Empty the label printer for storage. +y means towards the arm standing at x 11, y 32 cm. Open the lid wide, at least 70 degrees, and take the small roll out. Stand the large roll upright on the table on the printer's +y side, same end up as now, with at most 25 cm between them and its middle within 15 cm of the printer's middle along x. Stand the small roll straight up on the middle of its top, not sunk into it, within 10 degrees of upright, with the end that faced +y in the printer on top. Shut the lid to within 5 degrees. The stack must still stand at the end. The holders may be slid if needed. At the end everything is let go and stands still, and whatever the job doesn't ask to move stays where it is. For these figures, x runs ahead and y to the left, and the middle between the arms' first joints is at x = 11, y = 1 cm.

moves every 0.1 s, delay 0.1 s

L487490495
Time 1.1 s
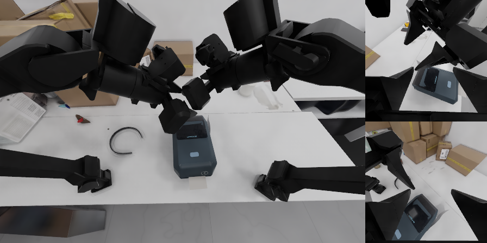C554 R506561327440561551564499577086 L504561309571563530538501408087

L475479489
L469473486
L469474487
L481484492
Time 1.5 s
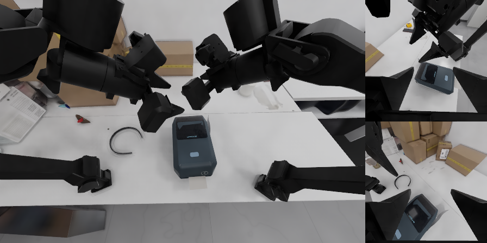C554 R506562327440561551564499577086 L493552304571563530539501408086

L494494497
hold
hold
hold
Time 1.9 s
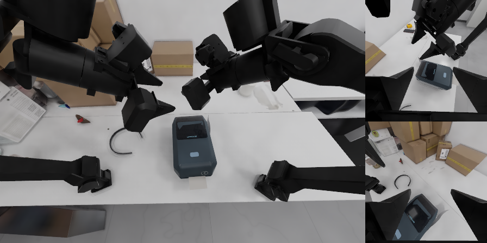C554 R506562327440561551564499576086 L492551304571563530538501408086

hold
L498500503500499500500
L492500512500494500500
L482500524500488499500
L472500534501483498500
L462502540502479498500
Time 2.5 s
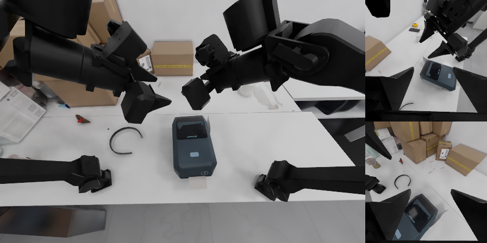C554 R506562327440562551564499576086 L487551310568563538548501412086

L453502542502476498500
L446503540502473498500
L441503536502472498500
L438503530503472497500
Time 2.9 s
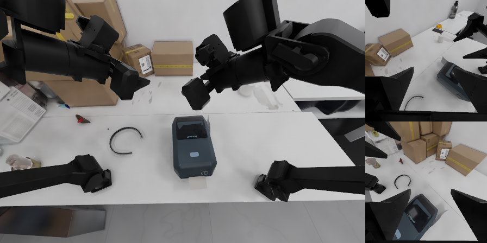C554 R506562327440562551564499576086 L468552327552560561575501434086

L438503524503472498500
L441503516503474499500
L448503509502477499500
L455503505502480499500
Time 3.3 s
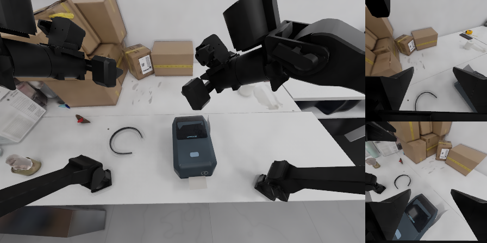C554 R506562327440562551564499576086 L444553337527556578594501467086

L467502502502485499500
L480501500502491500500
L492500499501497500500
hold
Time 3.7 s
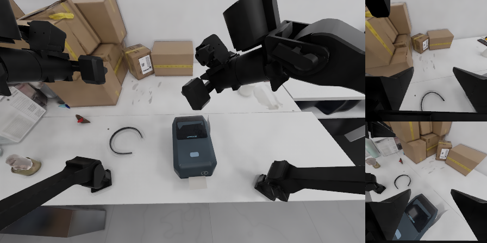C554 R506562327440562551564499576086 L433554338512554583599501485086

hold
hold
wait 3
R501501504500501500500
R505505517499505499500
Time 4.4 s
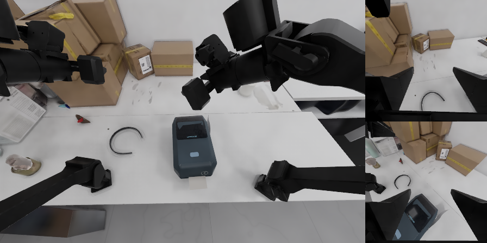C554 R507562327440562551565499576086 L432554338512554583599501485086

R511511533497510497500
R520516550496515496500
R530521562495519496500
R542527570494522495500
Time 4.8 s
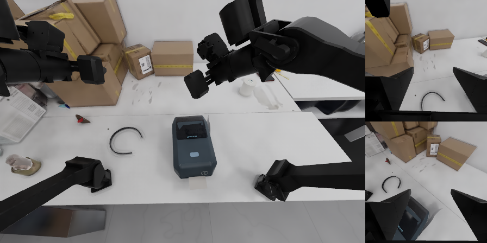C554 R515568346454567558579499562086 L432554338512554583599501485086

R556531574493525496500
R568535573492526496500
R580540568491526497500
R589542559491526497500
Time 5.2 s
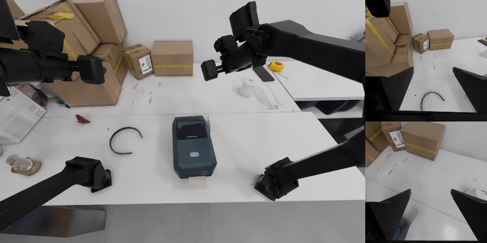C554 R542583374481576562595499530086 L432554338512554583599501485086

R593542548492525498500
R592540536492524499500
R586537525493521500500
R572532514494517501500
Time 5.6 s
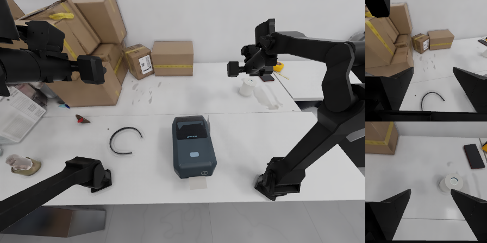C554 R579600389502583555600500497086 L432554338512554583599501485086

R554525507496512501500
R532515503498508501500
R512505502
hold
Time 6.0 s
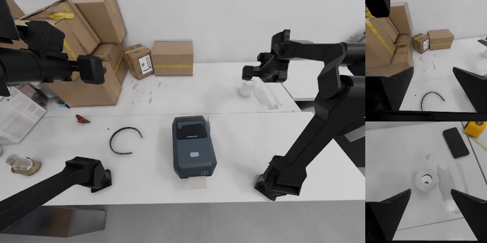C554 R594607391508586551599500485086 L432554338512554583599501485086

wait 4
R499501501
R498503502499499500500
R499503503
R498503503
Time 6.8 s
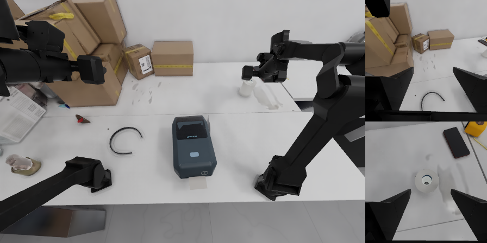C554 R594607392507586551599500485086 L432554338512554583599501485086

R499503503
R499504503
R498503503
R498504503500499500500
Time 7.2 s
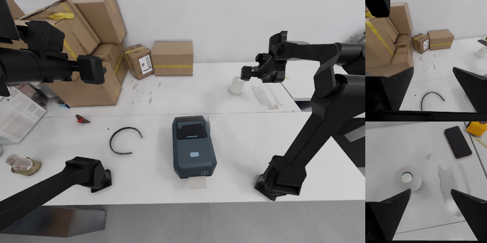C554 R593609393507586551599500485086 L432554338512554583599501485086

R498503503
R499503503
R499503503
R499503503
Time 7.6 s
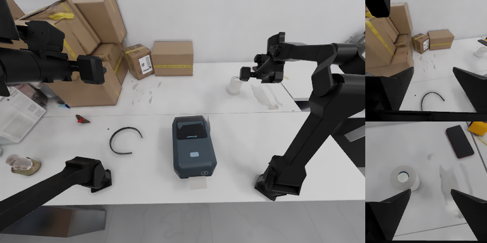C554 R593610394507586551599500486086 L432554338512554583599501485086

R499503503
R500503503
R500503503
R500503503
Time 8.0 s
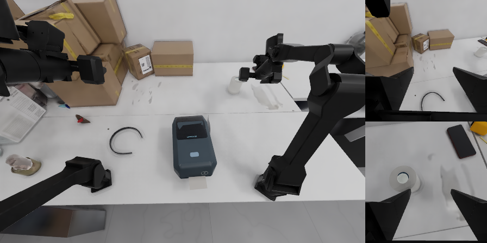C554 R592612395507586551599500486086 L432554338512554583599501485086

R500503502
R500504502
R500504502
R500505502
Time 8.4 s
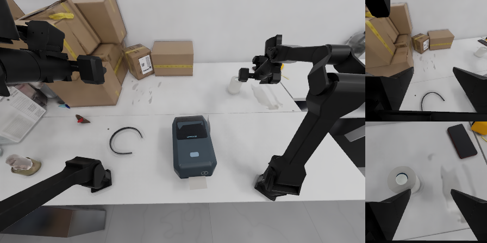C554 R592613396507586551599500486086 L432554338512554583599501485086

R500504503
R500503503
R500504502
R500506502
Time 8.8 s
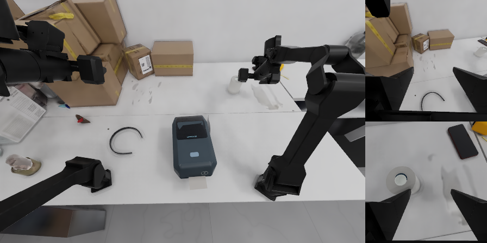C554 R592613397507585552599501486086 L432554338512554583599501485086

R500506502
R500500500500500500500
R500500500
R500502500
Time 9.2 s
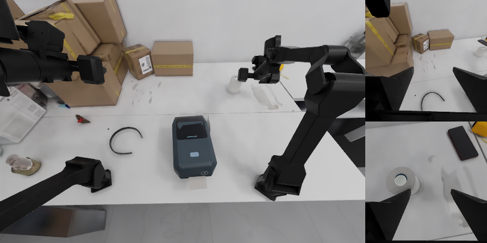C554 R593613398507585552599501486086 L432554338512554583599501485086

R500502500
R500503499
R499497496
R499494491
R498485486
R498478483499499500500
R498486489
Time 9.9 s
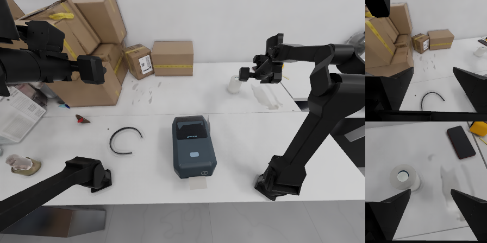C554 R592610394507585551599501486086 L432554338512554583599501485086

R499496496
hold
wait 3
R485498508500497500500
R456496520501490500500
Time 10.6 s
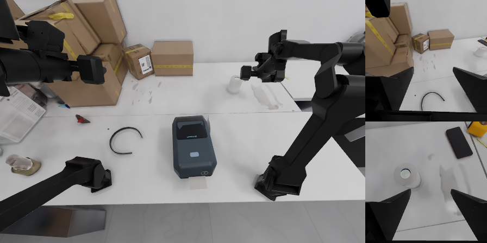C554 R591607392506586551599500487086 L432554338512554583599501485086

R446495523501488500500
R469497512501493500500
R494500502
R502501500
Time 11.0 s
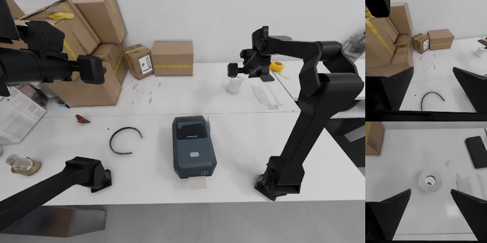C554 R576606399500585552600501499086 L432554338512554583599501485086

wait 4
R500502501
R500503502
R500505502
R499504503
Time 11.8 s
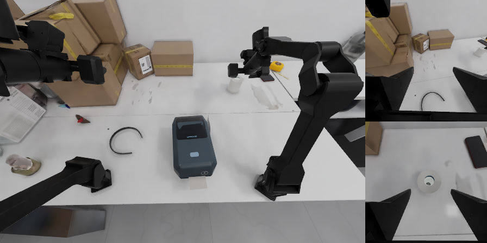C554 R577607399500585552600501499086 L432554338512554583599501485086

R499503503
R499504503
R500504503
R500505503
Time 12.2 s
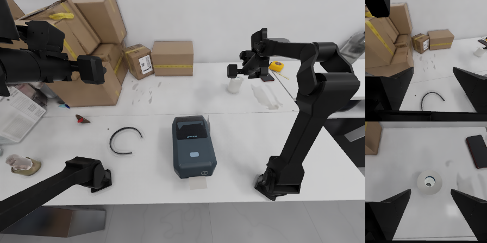C554 R577609400500585552600500499086 L432554338512554583599501485086

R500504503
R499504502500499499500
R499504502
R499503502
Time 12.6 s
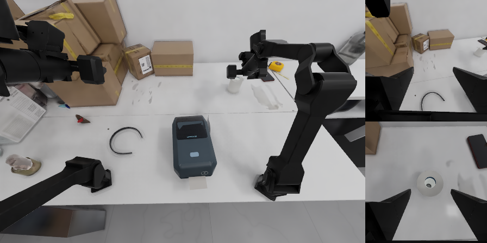C554 R576610401500585552600500499086 L432554338512554583599501485086

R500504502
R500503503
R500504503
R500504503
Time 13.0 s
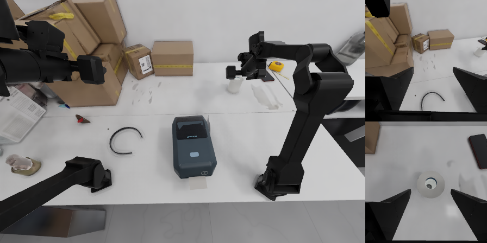C554 R576611402500585552600500500086 L432554338512554583599501485086

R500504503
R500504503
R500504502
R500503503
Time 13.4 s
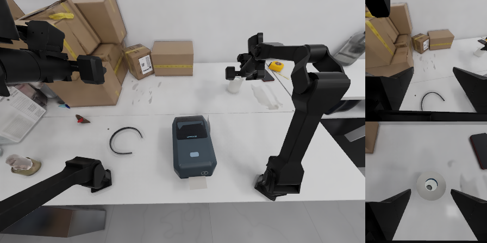C554 R576613403500585552600500500086 L432554338512554583599501485086

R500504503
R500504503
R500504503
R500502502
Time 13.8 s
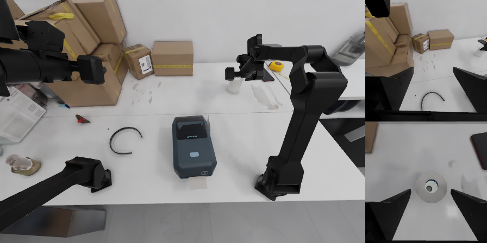C554 R576615404500585552600500500086 L432554338512554583599501485086

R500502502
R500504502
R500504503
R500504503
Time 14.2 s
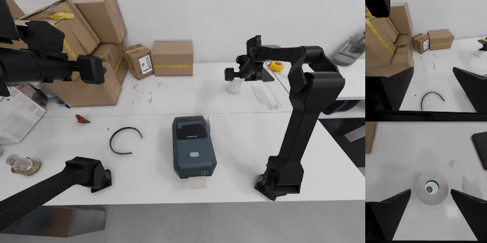C554 R576616405500585552600500500086 L432554338512554583599501485086

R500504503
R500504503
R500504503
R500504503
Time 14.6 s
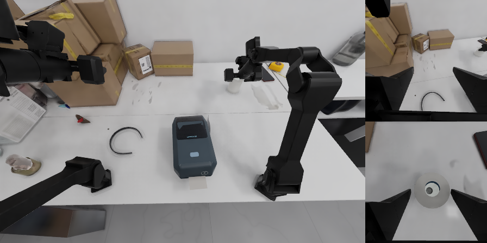C554 R576618405500585552600500500086 L432554338512554583599501485086

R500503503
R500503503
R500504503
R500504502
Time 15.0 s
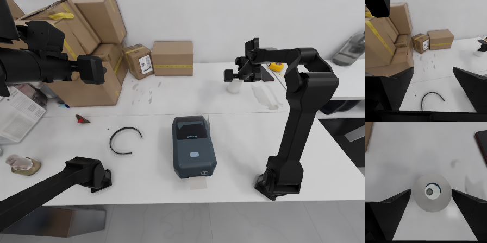C554 R576619406500585552600500500086 L432554338512554583599501485086

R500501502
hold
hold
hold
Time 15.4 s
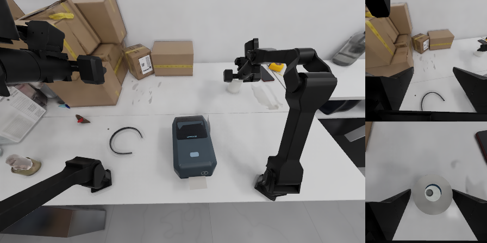C554 R576620407500585552600500500086 L432554338512554583599501485086

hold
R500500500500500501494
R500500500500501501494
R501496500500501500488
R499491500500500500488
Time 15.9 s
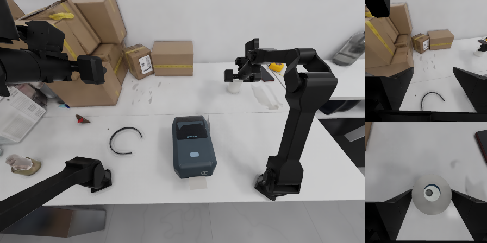C554 R577619407500585552600500499075 L432554338512554583599501485086

R499482499500500500488
R500475499500500500488
R499481500501500501494
R499493500501500501488
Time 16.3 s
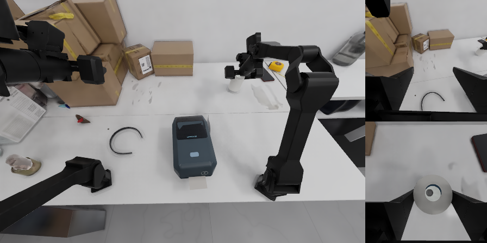C554 R576613407501586551600500499065 L432554338512554583599501485086

R500500500500500500494
R499499500500500500494
R500497500500500500494
R500498500500500501504
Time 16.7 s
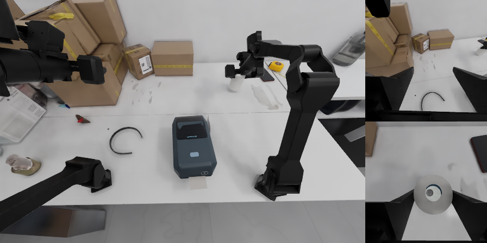C554 R576613407500586551600500499064 L432554338512554583599501485086

hold
hold
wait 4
R494500500500499500500
R479500498500496500500
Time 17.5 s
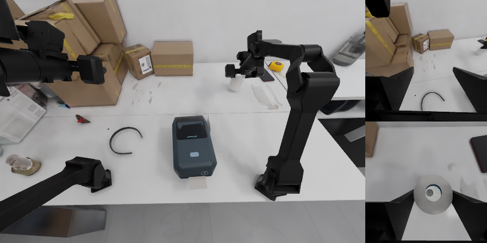C554 R576613407500586551600500500064 L432554338512554583599501485086

R457500495500491500500
R434500490500486500500
R417500482500483500500
R405501473500479500500
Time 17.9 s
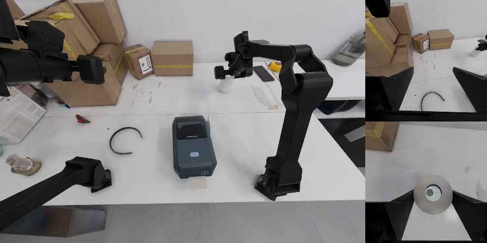C554 R556612404493586551599500514064 L432554338512554583599501485086

R396501461500476500500
R392501449500474500500
R392500436500473500500
R396500424500473500500
